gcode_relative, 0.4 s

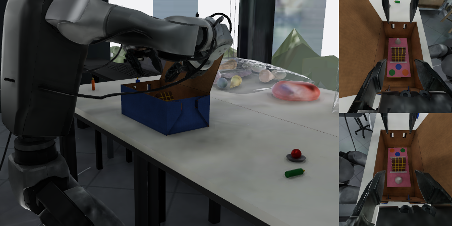R 280 -64 121, -2 79 -61, 100 3 0, 54. L 278 57 120, 2 -80 -60, -100 -2 -1, 53. Camera -313 -909 326, 54 80 -27, 83 -56 0

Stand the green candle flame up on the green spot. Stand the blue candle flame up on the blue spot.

T1 G91 G1 X0.0 Y0.0 Z-0.7
T2 G91 G1 X-0.3 Y0.1 Z0.1 A0.0 B0.0 C0.0 S53.6
